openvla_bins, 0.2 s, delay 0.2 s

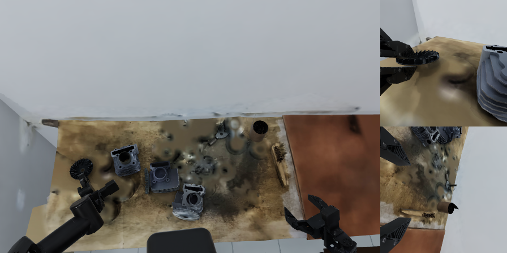R 404 288 1075, -34 -41 84, 90 -39 18, 103. L -506 239 1314, -45 -39 81, 29 79 54, 16. Camera 1327, 0 -45 -89

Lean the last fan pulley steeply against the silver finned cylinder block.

128 128 128 128 128 128 255 130 114 102 125 140 104 0
